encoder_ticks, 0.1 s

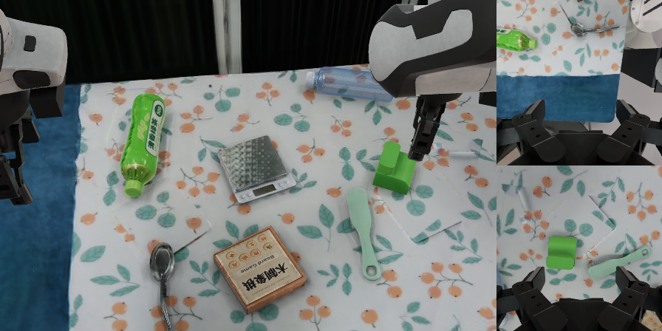R joints -3 -10 0 -148 -1 139 64, 435 -284 175, 2 -1 -100, -92 39 -2, 85. L joints 1 -42 1 -154 1 113 45, 329 259 303, 1 0 -100, -100 -2 -1, 85. Camera -120 40 858, 61 -6 -79, -11 -99 0
2008,1933,2043,360,2036,3635,2781,85,2058,1574,2054,296,2055,3333,2558,85

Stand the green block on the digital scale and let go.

2002,2099,2045,440,2044,3705,2843,85,2058,1574,2054,296,2055,3333,2558,85
